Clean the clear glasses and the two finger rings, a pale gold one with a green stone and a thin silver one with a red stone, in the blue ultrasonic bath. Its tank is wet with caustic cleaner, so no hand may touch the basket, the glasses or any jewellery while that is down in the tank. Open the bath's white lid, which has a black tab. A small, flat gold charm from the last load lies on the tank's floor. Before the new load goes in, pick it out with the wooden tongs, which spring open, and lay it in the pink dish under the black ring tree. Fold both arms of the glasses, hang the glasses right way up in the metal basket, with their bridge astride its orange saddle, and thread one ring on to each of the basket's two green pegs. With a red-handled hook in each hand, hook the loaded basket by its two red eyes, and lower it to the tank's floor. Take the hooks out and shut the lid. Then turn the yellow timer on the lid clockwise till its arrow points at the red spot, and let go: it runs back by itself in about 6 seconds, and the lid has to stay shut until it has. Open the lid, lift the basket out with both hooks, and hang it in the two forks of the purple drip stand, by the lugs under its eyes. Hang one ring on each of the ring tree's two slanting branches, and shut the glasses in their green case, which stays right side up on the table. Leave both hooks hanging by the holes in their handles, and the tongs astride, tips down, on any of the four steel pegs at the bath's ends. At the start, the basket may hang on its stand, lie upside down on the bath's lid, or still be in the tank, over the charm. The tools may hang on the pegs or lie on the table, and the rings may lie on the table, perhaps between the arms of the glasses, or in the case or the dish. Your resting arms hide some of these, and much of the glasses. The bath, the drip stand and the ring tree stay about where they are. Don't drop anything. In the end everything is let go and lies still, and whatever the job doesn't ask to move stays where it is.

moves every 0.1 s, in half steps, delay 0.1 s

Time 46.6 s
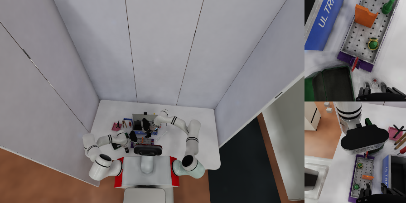C557 R489823372463593495486500599029e566745351 L448860352500600501533501406030e402759331

L499508498
L501504498498500501482
L499502498498500501481
L502500499500500500488
L502500499500500500494
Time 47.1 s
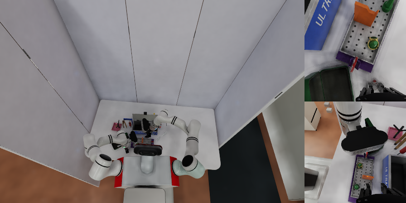C557 R489823372463593495486500599029e566745351 L448860352500600500533500406018e403759331

L502500499500500500494
L501500498500500500494
L500500500500500500504
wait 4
R523508500498510494493
R544516500497518488493
R564524499495520483495
R570526499495522483500
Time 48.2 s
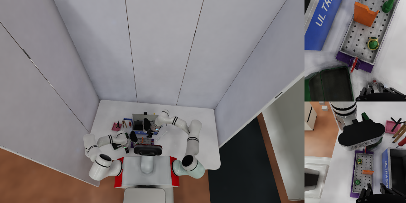C557 R494824372467594496495502600023e568745351 L448861352500600500533500406018e403759331

R548518499497514490500
R548518501497514490500
R560520498497518488500
R554520499499514490500
R548518499500512492500
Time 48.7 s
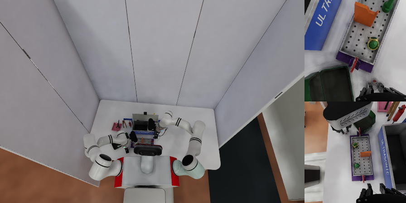C557 R508829371476597497511505599023e574745349 L448861352500600500533500406018e403759331

R549518499498512492500
R535514500490550493500
R513506501482586497500
R500500500483594499500e499528488
R501502496481594497500e497530488
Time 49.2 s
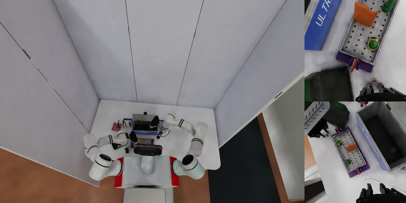C557 R516831372480598499555512583023e577746347 L448861352500600500533500406018e403759331

R498506494479594498500 L502478499
R499504496481594499500 L504456501500498500500
R499502498483592499500 L519442507500492500500
R499502496481590499500 L527438509501488502500
R497502497487554499500 L522458506500494500500
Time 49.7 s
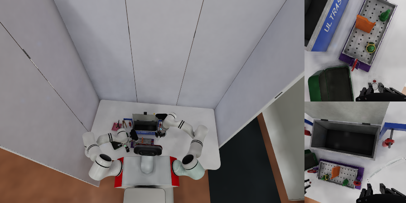C557 R516831372480598498598520505023e577752344 L451852352500600500538500407018e403756334

R499504496489544499500 L531468506500492500500
R498502499487562499500 L544462508501486502500
R499502498489562497500e490526488 L558458513502488499500
R513508496495536495500e498522486 L561472512500486500500e552510521
R527514494497514497500 L566484513500484500500e563516518
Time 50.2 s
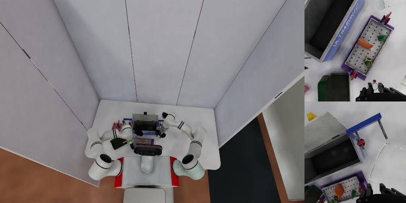C557 R516832372481598498588516455023e576755343 L461842355499600500548500412018e411755340

R536516496498508494500 L568490512499486498500
R548516499500512492500 L566494513500484500500
R553520498499516490500 L568498514500482500500
R558522498499516490500 L568500514500484500500
R551518498499516490500 L561500512500484500500
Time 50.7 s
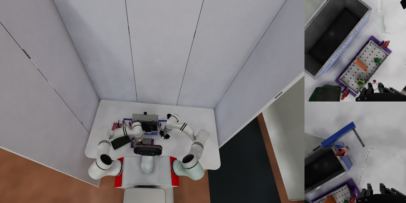C557 R527836371487599499583511445023e580757340 L478840358500600500561500421018e427757344

R548516499501516489500 L553500510502486499500
R539514499502514491500 L544500508502488499500
R532512497500510494500 L536502509500488500500
R520508498499506496500 L520500505500494500500
R516506500499506496500 L509506502
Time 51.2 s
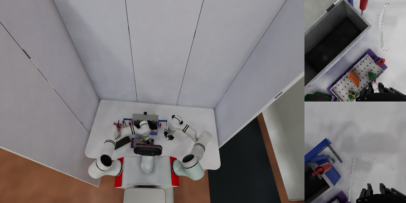C557 R537839371494600500576505435023e583758337 L490841360500600500570500429018e439757346

R518508499501506496500 L504512501500498500500
R520508498501506496500 L504514501e504490505
R516506498501506496500 L502512501e502488508
R515506500501506496500 L501510504
R514506498 L501510504502498499500
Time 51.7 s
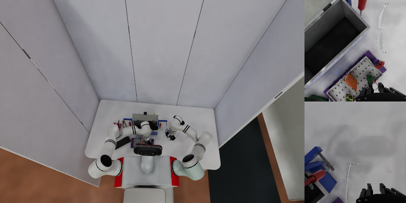C557 R540840371497600501573503432023e584758336 L491843360500600500571500429018e440756346

R514506498499506498500 L502512501
R512504499e498510492 L500510500
R506504500e496510495 L498504501e504488507
R501504498 Le502488508
L497500505
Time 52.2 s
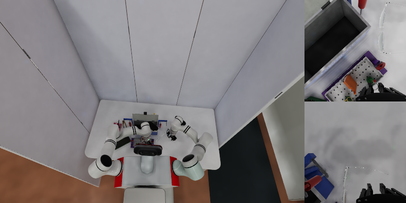C557 R543841371498600501571502429023e584759335 L491845360501600500571499430018e440756346

hold
hold
hold
hold
L500506500499498502500
L500510500
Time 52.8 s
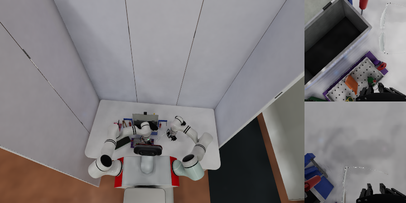C557 R543841371498600501571502429023e584759335 L491845361500600500571500430018e440755346

L504514499
L502516499
L500516500
L499512498e499492504
L499512498e500490506
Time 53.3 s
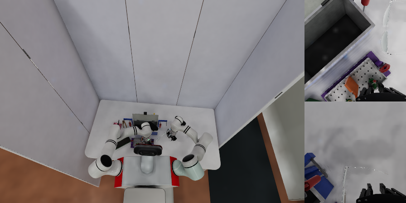C557 R543841371498600501571502429023e584759335 L491849361499600500572500430018e442756346

L501510502
L501512502
L502508499
L500504500499502498514
L500502500500502500509
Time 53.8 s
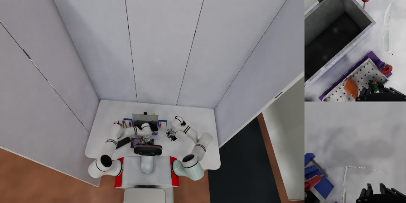C557 R543841371498600501571502429023e584759335 L491851361500600500572500430019e442755346

L500500500500500500506
hold
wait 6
L500474500
L500448500501500498500
L499444496510504485500
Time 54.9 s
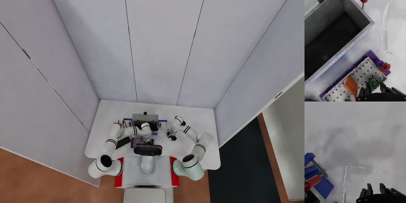C557 R543841371498600501571502429023e584759335 L491848360500600499572500430027e439755346

L492454488518508474500
R475500501 L485464483519508470500
R452500501 L487466485520508469500
R432498500 L487468485519506472500
R430500501 L489470484515506473500
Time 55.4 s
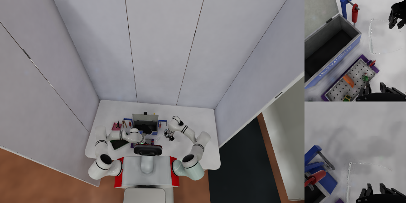C557 R535841371498600501570502429023e579760338 L490836356527595515565494425027e416755342

R440500500 L491476490511504480500
R440500500 L490476488514506482500
R434500500 L491470484516506477500
R439498498 L489476484511504480500
R446498501 L489470484512506478473
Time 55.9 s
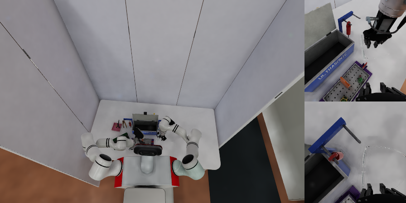C557 R520841371498600501571502429023e568761342 L489829353544587523561491421027e399756329

R449500502e446502509 L490460480519508472473
R463498500e462502504 L484458473519506470485e424484376
R487498497 L485458475519506470500
L485456477520502469500
L485460475521504471500
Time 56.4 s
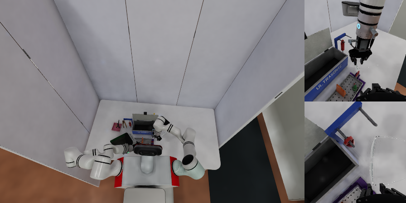C557 R512841371498600501571502430023e560761343 L487818348566567533552490415000e382752305

L487480485512502482500
L489482489513500486500
L492474486517500485500
L491478484515500486500
L493488491510500491500
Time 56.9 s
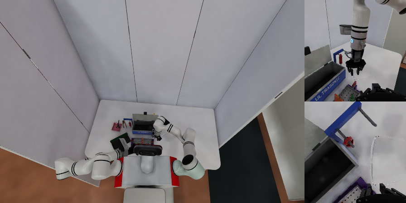C557 R512841371498600501571502430023e560761343 L485811343577549540549494413000e378745289

L494490493509500493500
Re500490506 L496490493509500493500
Re500490508 L495490491509498493500
L496490493509498493500
L496490495508500492500e498494501
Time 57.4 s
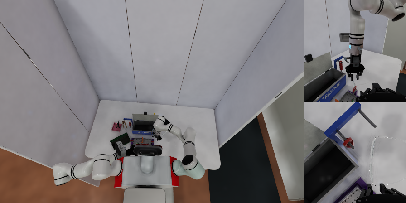C557 R513841371498600501571502429023e561760344 L483807341580540545550498413000e378744283

L496490495509500493500e496494507
L495492497504498493500
L497496497
hold
hold
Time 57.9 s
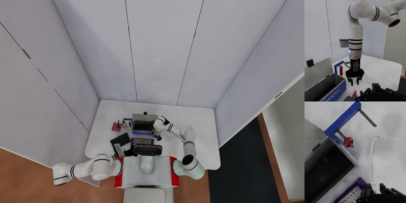C557 R512841371498600501571502429023e561760344 L483805340582534546550499413000e378744282

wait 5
R513510515
R527522528
R533528530
R525526524
R517518516
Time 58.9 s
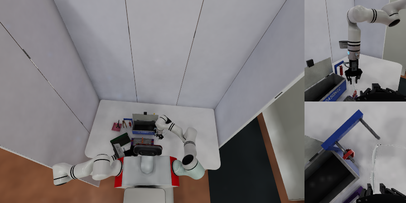C557 R517845376498600501571502430023e562760344 L483805340582534546550500413000e378743282

R508518506
R502522501
R502522499
R499514498
R499512498
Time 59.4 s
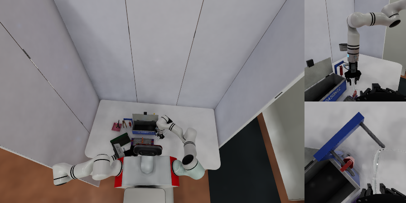C557 R519850378498600501571502429023e562761343 L483805340582534546550500413000e378743282

R499514498
R501516498
R499516498
R499516498
R499510498499500498478
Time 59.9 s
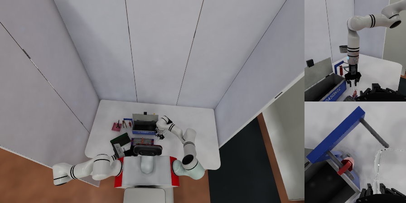C557 R519853378498600501571502429023e561762343 L483805340582534546550500413000e378743282

R499504498499500498478
R499500498500500500489
hold
hold
hold
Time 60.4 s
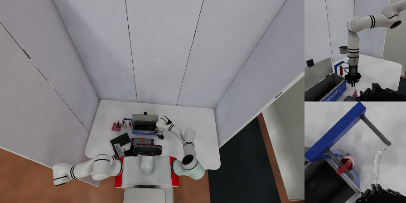C557 R518854377498600501571502429004e561762343 L483805340582534546550500413000e378744282

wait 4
R498476499 L511510495
R498450499500498500497 L524522491
R493434491500492500497 L536530486
R491432484500490500497 L539532485
R492454488500492500497 L528524488
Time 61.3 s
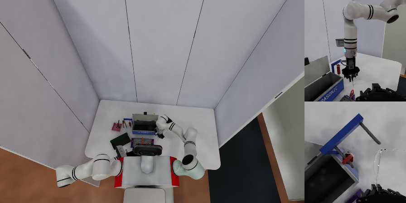C557 R518844376498600501573502431004e562759344 L488810338582534546549500413000e381749280

R492454486501490498497 L519516493
R487442477499486498497 L517514495
R480432474500484500497 L521516492
R492458486500492500497 L513510496
R487460485500488500497 L506504498
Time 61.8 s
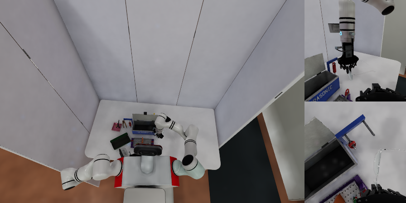C557 R514829370498600500579501439004e562754348 L493815336582534546549500413000e385756278

R483448476500482500497
R473438472500478500497
R465458479501474498497e464484512
R451476482502466499497e453488509
R463492486500434500497
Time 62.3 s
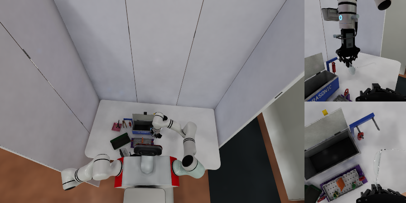C557 R509819365499600501589501454004e559750350 L493815336582534546549500413000e385756278

R488498493500408500497
R500498500500402500497
R501498502502402499497
R498498501502402499497
R498498501500402500497
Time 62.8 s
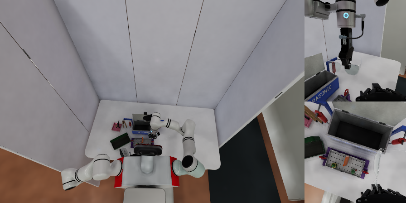C557 R506819364499600500589500546004e557746352 L493815336582534546550500413000e385756278

R498498501500402500497
R498498501502402499497e497494503
R498500501502402499497e496496501
R498500499500402500497
R499500498500402500497
